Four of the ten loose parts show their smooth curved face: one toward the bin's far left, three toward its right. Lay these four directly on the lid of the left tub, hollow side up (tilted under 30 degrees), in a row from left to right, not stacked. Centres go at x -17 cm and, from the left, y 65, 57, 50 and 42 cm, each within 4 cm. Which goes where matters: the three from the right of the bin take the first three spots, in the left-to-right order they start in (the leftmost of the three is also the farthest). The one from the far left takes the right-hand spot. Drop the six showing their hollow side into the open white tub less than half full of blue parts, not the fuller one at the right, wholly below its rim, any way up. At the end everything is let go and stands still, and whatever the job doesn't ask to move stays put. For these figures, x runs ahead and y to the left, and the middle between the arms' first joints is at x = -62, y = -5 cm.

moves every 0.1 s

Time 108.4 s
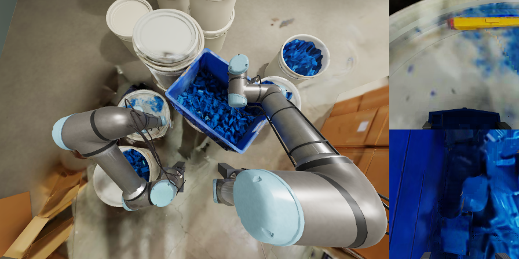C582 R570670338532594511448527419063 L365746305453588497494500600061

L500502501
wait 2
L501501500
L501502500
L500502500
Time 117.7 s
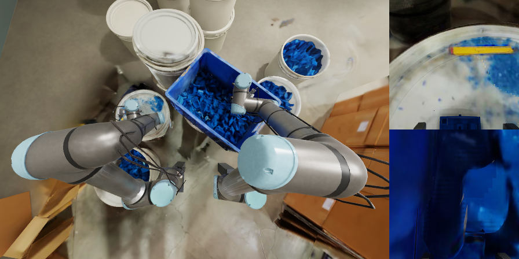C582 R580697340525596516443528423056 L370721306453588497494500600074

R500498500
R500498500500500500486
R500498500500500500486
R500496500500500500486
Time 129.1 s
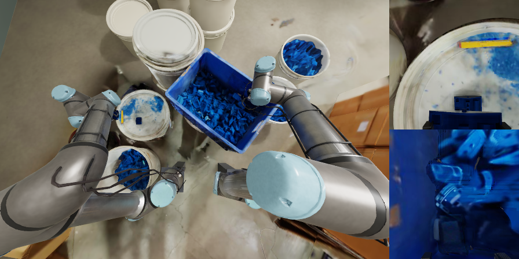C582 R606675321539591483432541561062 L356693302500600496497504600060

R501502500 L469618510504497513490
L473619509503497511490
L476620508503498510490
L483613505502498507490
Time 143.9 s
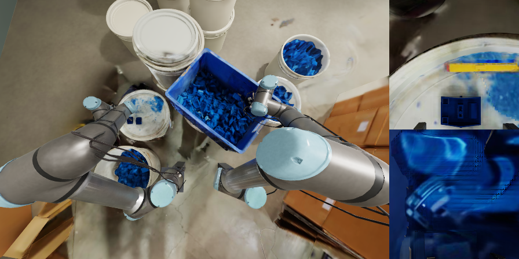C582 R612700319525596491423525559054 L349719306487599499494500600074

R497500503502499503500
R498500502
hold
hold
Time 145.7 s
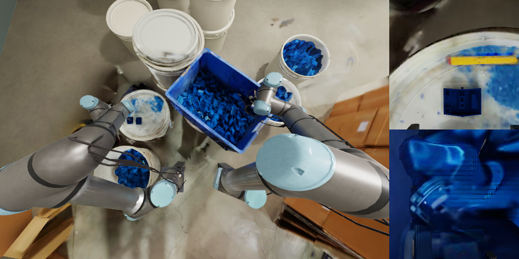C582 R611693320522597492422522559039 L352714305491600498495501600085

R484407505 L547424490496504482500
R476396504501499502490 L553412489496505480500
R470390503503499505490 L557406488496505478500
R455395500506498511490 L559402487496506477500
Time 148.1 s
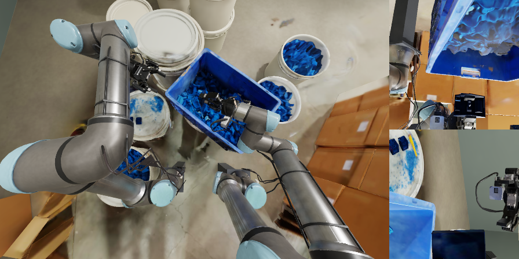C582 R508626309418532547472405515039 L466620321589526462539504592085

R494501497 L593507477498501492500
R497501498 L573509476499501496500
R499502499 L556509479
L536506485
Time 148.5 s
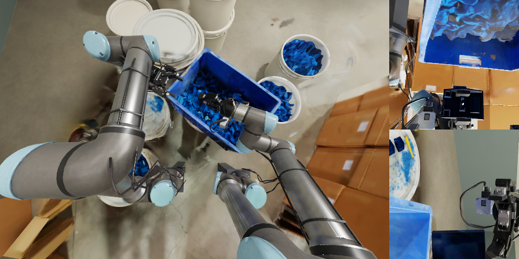C582 R507626308417530547473405515039 L484621317589521460540503592085

L521504491
L511502495
L505501497
L502500498
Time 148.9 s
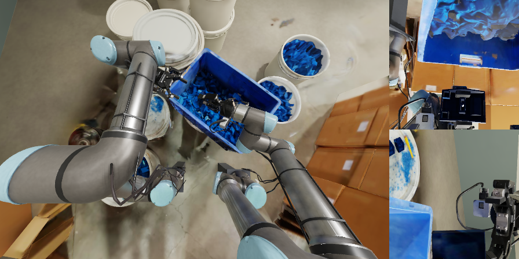C582 R507626308417530547474405515039 L489622315589521460540503592085

hold
hold
hold
hold
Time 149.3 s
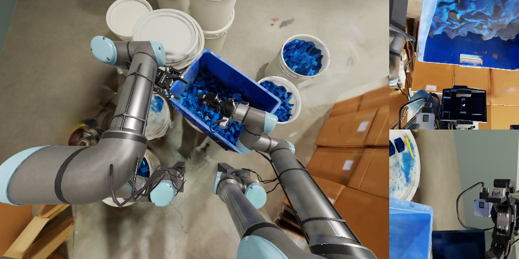C582 R507626308417530547474405515039 L489622314589521460540503592085

hold
L505502498500499499500
L511504496501498499500
L521508492502496499500
L529511488502495499500
L536512485502495499500
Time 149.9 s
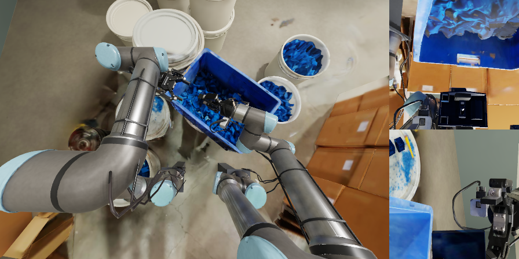C582 R507626308417530547473405515039 L494624313590521463538502593085

L540513484502495499500
L542512483501496499500
L544511483
L539509485
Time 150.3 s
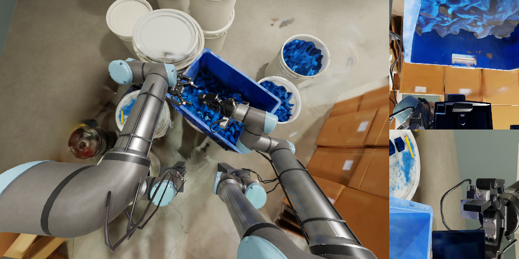C582 R507626308417530547473405515039 L503627309592521466534501594085

L534508486
L524505490
L515504494
L509502497
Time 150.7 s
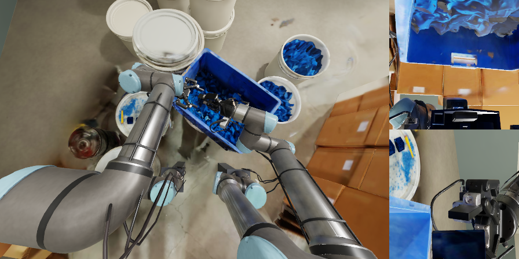C582 R507626308417530547473405515039 L510628306592520467534501594085

L504501499
L502501499
hold
L500500500500500500460
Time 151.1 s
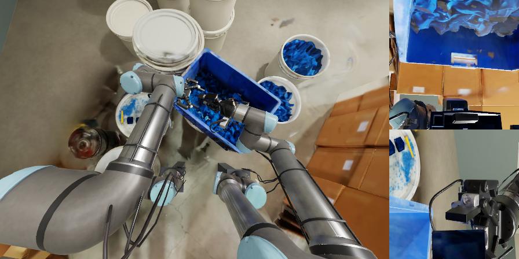C582 R507626308417530547473405515039 L511628306592520467534501594085

L500500500500500500460
L499500500500500500460
hold
L499500501500500500460
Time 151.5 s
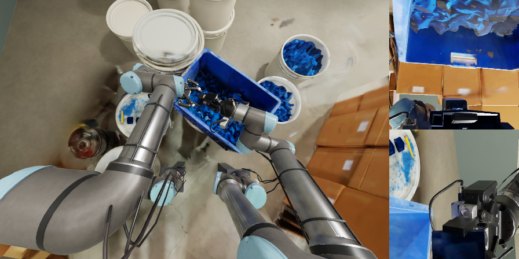C582 R507626308417530547473405515039 L511628306592520467534501594065

L499500500500501501460
L499500500500501501460
L499500500500501501460
hold
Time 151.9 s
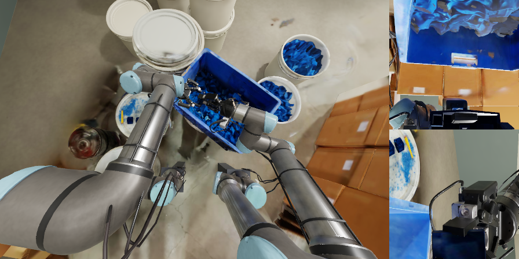C582 R507626308417530547474405515039 L511628306592521467534501594065

hold
hold
R501500500500500499525
R501500500500500499526
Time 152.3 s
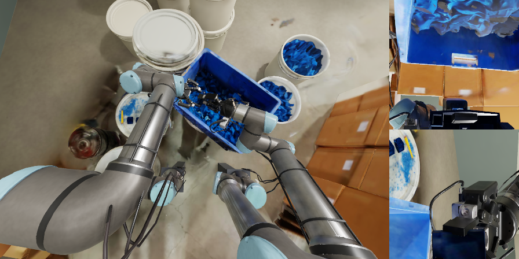C582 R507626308417530547474405515039 L511628306592521466534501594065

R501499500500500499525
R501499501500500500525
R507496497500500500515 L493499503
R513495494 L486497505
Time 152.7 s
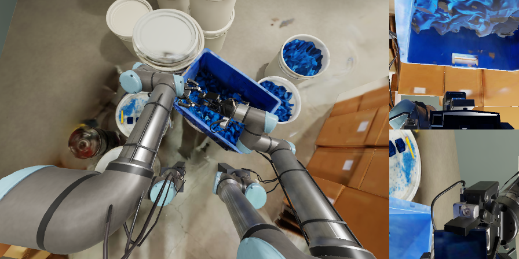C582 R507626308417531546473405515065 L511628306592521466534501594065

R526491491501498498500 L466493513
R526492490501497497500 L468493512
R535490489502495495500 L453490517
R531490490502495495500 L463492513
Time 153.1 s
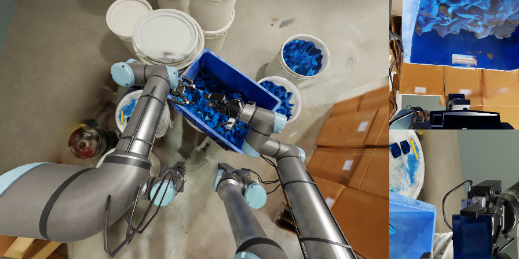C582 R512625306417532545471405514064 L504627309592521466534501594065

R526496507506485487500 L443494514501499504490
R520502524509476479500 L425495515502498509490
R512510542511467472500 L408503510503496518490
R505515554513461467500 L396510505504495525490
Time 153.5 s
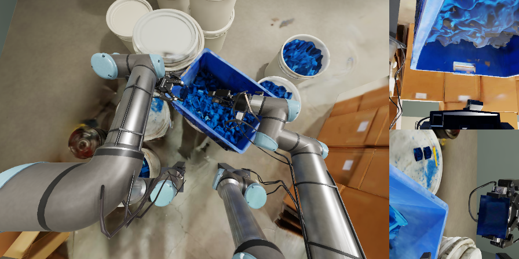C582 R519624310416543533455411502064 L486625312590528468533502594065

R499519561513458464500 L393520497505494533490
R495522566514457463500 L393525490506493538490
R494523569514456462500 L394530485507492542490
R493524571514456462500 L396534481507491544490
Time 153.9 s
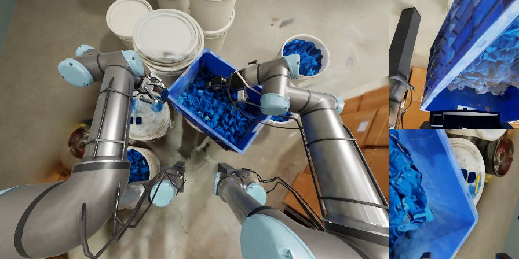C582 R518629326425565511435429473064 L461631310580554473528507596065

R493524572514456462500 L397536480507490546490
R493524573514456462500 L397536479507490546490
R493524573514457462500 L397536479507490546490
R494524574514457462500 L397536478507491546490
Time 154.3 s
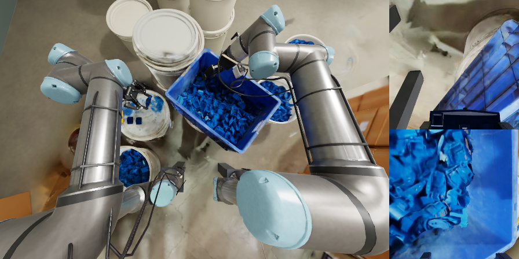C582 R517635343448585496432456442064 L437640305555582482517510598065

R494527574514457462500 L399541479507491546490
R494530574514457462500 L401545480507491546490
R494544570514459464500 L407557484507492543490
R494557567513461466500 L413567487507492541490
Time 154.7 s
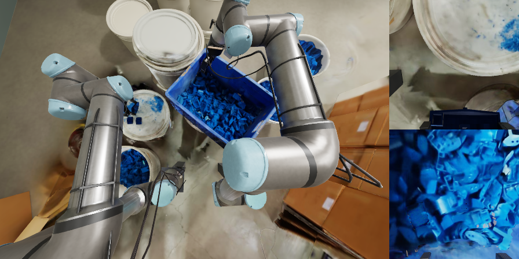C582 R515643361479598494448484416064 L413651301522597490507509599065

R496578553510470474500 L425582492506493537490
R497594540508477480500 L435593496506494533490
R498600525505486488500 L449604501505495527490
R499601514503492493500 L459611505504496523490
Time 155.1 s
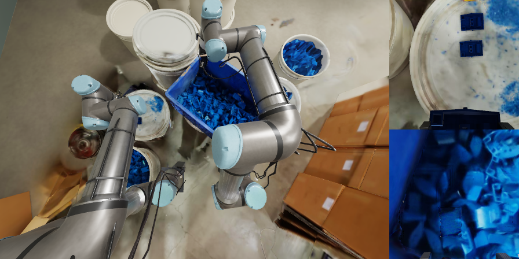C582 R514663371498600499465498406064 L397673300494600495500505600065

R500585506501496496500 L467616507503496520490
R500567502 L472619508503496518490
R500544501 L476620508502497516490
R500527500 L478621508502497515490
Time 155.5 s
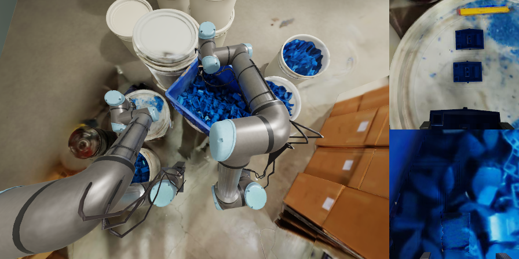C582 R514680373500600500468500405064 L389701303479598497496502600065

R500515500 L481622507502498513490
R500508500 L483623506502498512490
R501504500 L488616504501498509490
R501502500 L492609501501499506490
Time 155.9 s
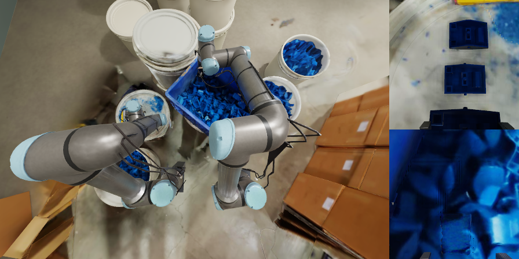C582 R514683373500600500468500405064 L385730305469595498494500600065

L496587500500499504490
L498568499
L499544499
L500526499
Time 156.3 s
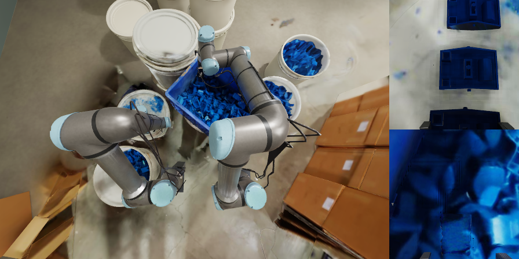C582 R514683372500600500468500405064 L384747305467594498494500600065

L500514500
L500507500
L500503500
hold
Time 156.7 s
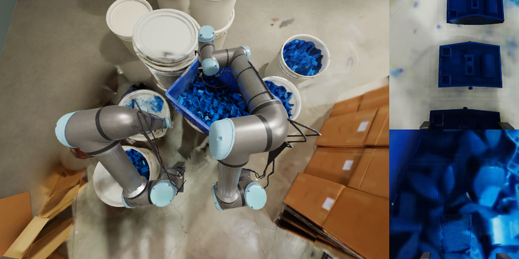C582 R514683372500600500468500405064 L384750305467594498494500600065

hold
L500501500
L500502500
L500503500
L500503500
L500503500
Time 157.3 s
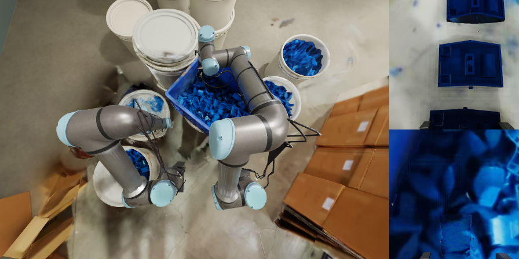C582 R514683372500600500468500405064 L384751305467594498494500600065

L500503500
L500503500
L500503500
L500503500
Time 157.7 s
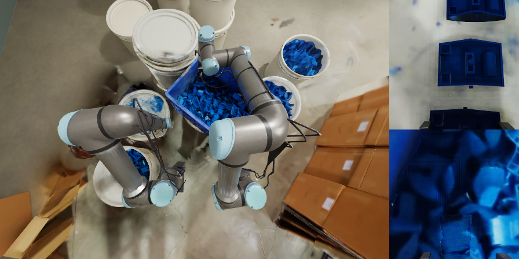C582 R514683372500600499468500405064 L384751305467594498494500600065

L500503500
L500503500
L500503500
L500500500
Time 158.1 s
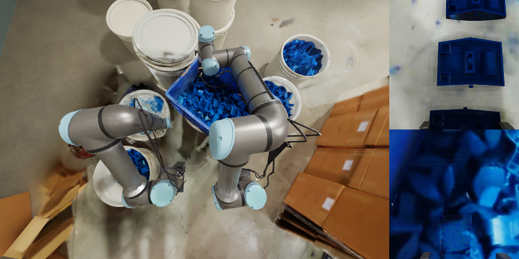C582 R514683372500600499468500405064 L384752305466594498494500600065

hold
hold
hold
R500506500 L500498500500500500514
R500512501 L500498500500500500514
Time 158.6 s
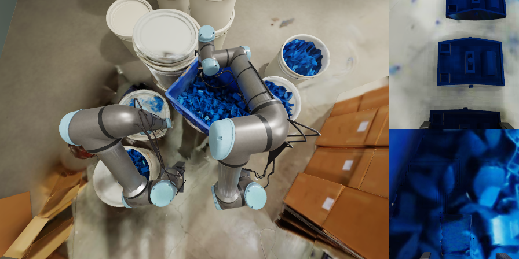C582 R514683373500600500468500405064 L384752305466594498494500600065

R500529501500502500500 L500498500500500500514
R501546501 L500498500500500500514
R501560501500503500500 L502494500500500500514
R502568500 L504491500
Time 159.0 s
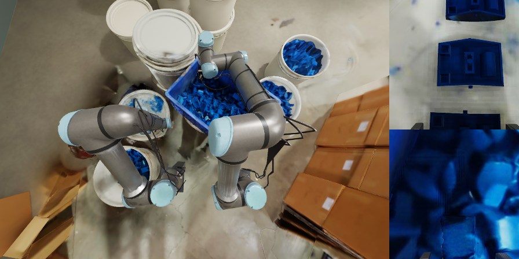C582 R514691373500600500466500406064 L384751305466594498494500600079

R502561500 L508477500
R501551499 L511464500
R501536499 L511449500
R501523498 L509438500
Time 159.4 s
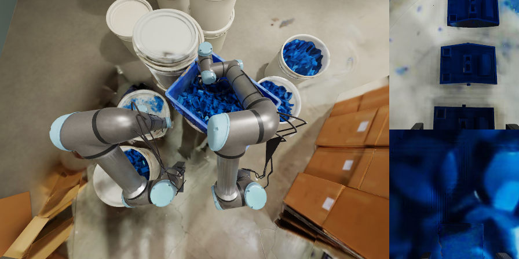C582 R515703374500600501465501406064 L386745305466594498494500600079

R501514498 L506434500
R501509498 L504433500
R501506498 L502445500
R501505499 L501456500
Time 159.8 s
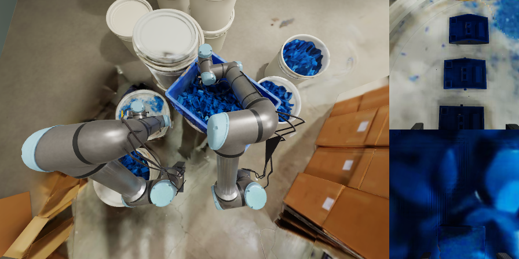C582 R515705373500600501465501406064 L388728305467594498494500600079

R500504499 L501471500
R500502499 L500483500
L500491500
L500496500
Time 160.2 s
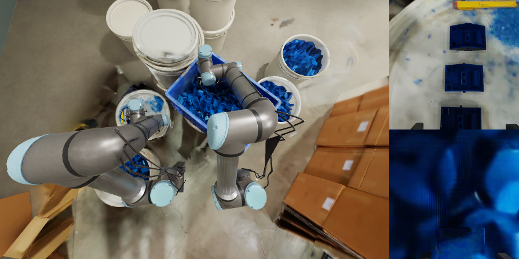C582 R515706373500600500465500406064 L388723305467594498494500600079

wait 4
R500501500
R500503500
R500504500
R500506500
R500507500
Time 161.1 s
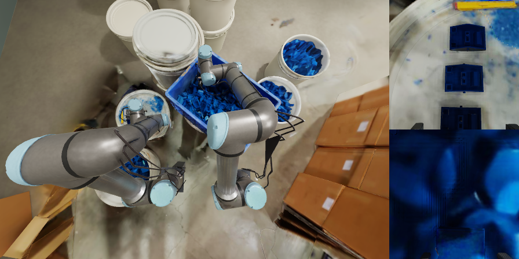C582 R515707373500600500465500406064 L388722305466594498494500600079

R500508500
R500508500
R500508500
R500508500
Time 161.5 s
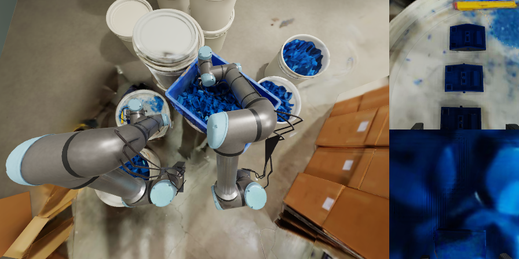C582 R515708373500600500465500406064 L388722305466594498494500600079

R500508500
R500508500
R500508500
R500506500
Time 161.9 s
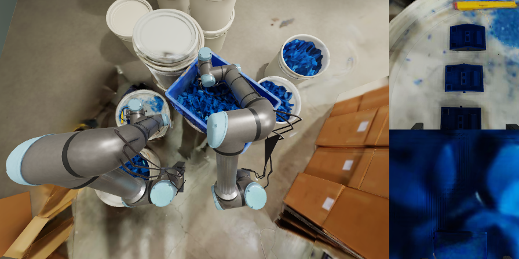C582 R515710373500600500465500406064 L388722305466594498494500600079

R500505500
R500503501
R500502501
hold
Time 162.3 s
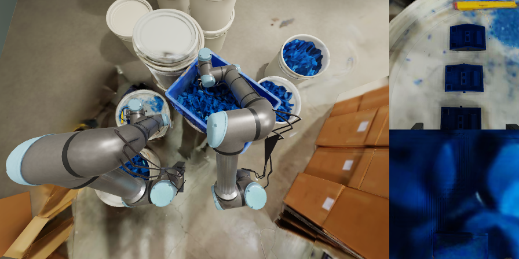C582 R515711373500600500465500406064 L388722305466594498494500600079

R500501501500500501470
R500500501500500501470
R500499501500500501470
hold
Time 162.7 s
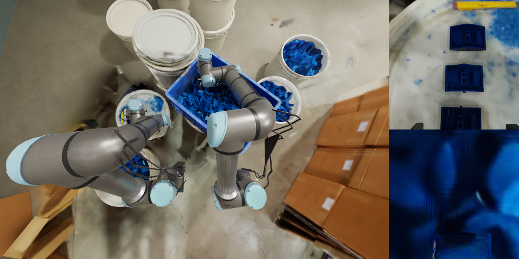C582 R515711373500600500465500406050 L388722305466594498494500600079

R500499500500500500484
R500499500500500500484
R500499500500500500484
hold
R500492500 L500493499500500498507
R500485500 L501487498499501497507
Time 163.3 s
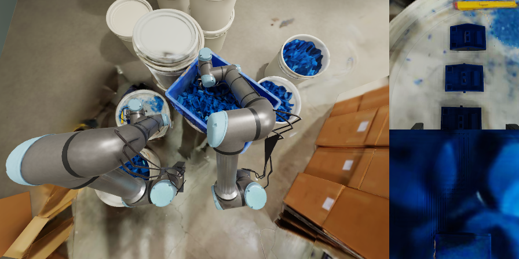C582 R515711373499600500465499406050 L388722305467594498494500600079

R500463500 L502467496499502491507
R500443500 L503449495498502487507
R500419500 L504426493497503481500
R500401500 L505408491496504477500
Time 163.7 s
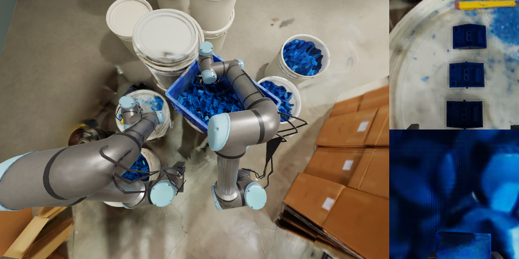C582 R515699373499600500465499406050 L388712304476597496496503600086

R500389498 L505396489496505474500
R500382497500502501490 L506388488496505472500
R502380488498506505490 L508384488496505470500
R503380480497510509490 L509383488496506470500
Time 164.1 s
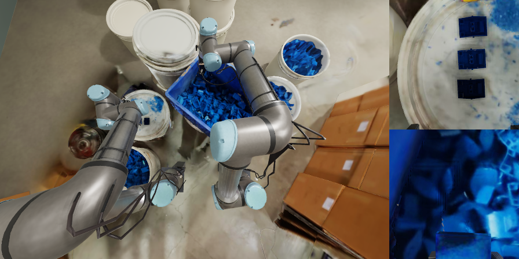C582 R515673372498600499464498407050 L390687301499600493501507600086

R505390466495518516490 L517384491495506468500
R506400454493524521490 L524386495495506466500
R508418442491530527490 L537392502494506464500
R509435433489534530490 L547398508494507462500
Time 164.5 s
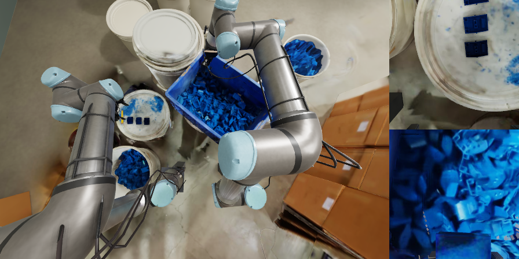C582 R516648363482598496449487415050 L396660300526596487509511599086

R509448428488537533490 L561410517494507461500
R509457425487539535490 L571421523494507460500
R509463424487540536490 L580433529494507460500
R508466425487541537490 L586441534493507460500
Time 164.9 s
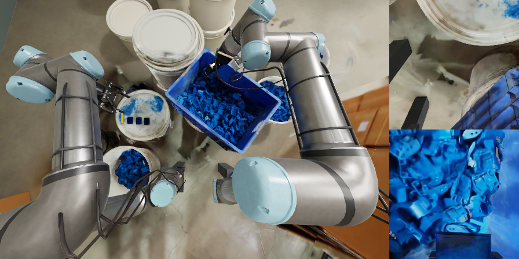C582 R519637345453588496432462437050 L412641305554582480519511598086

R505469426486541537490 L590447537493507460500
R502472428486542538490 L592451539493507461500
R495475432486542538490 L594453540493506461500
R489479435486543539490 L595455539493506461500
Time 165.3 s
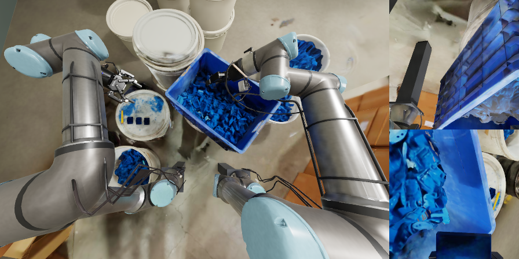C582 R520630328429570508432434468050 L434628313576558472528510595086

R479484441486543539490 L599459535494506463500
R471488446486543540490 L602463531494506464500
R467492452487540537490 L607473518495505470500
R466494458488536534490 L611483506496504475500
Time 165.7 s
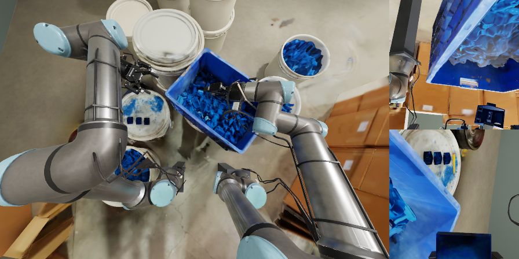C582 R514627316417547530450413498050 L458619320588532465535505593086

R473496467491526526490 L585491500497502484500
R477496473493520521490 L578502489498501490500
R481497478494516516490 L572507481499501495500
R486498484496511511490 L560509480
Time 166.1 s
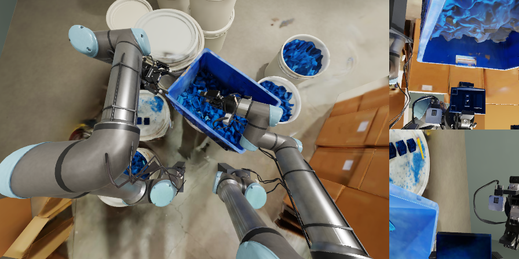C582 R509626310417534544468406512050 L478619319591522463537503593086

R491500489497507507490 L550509481
R495500493499503504490 L534507486
R497501496 L521504491
R498501497 L511502495
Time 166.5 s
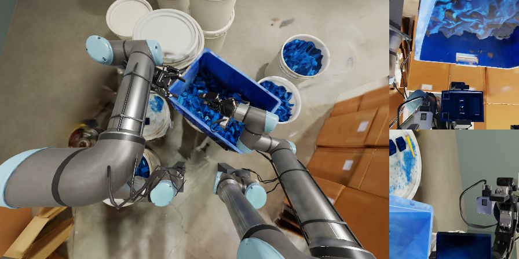C582 R507626308417531547473405515050 L488621315590521463537503593086

R499501498 L506501497
L503500499
hold
hold
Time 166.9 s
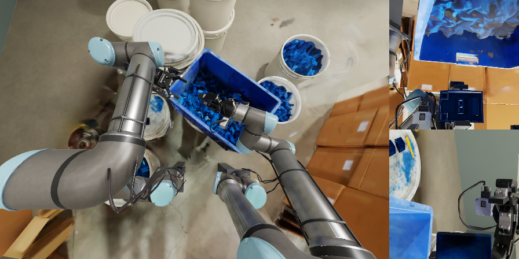C582 R507626308417531547473405515050 L489621315590521463537503593086

hold
hold
hold
L505502498
L511503495
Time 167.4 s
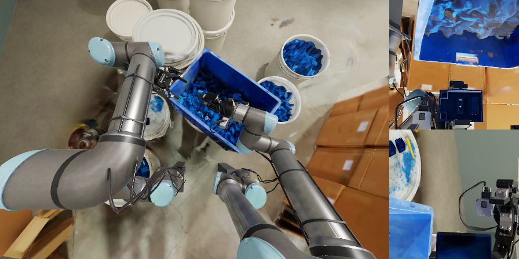C582 R507626308417531546473405515050 L489621315590521463537502593086

L522506491
L531509486500499500500
L538511483
L542511482
